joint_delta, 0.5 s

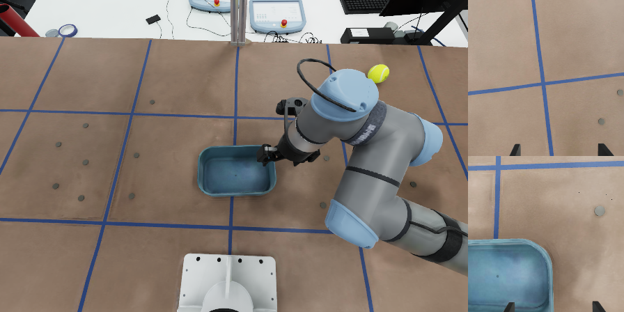R joints 30 -62 107 -88 113 68, 384 -139 111, -1 9 -100, 5 -99 -9, 88. L joints -89 -89 -97 -98 -137 -3, 520 780 248, 13 -2 -99, -13 -99 1, 88. Camera 199 -14 647, 36 1 -93, 3 -100 0

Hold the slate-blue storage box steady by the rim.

R492504505499493509500
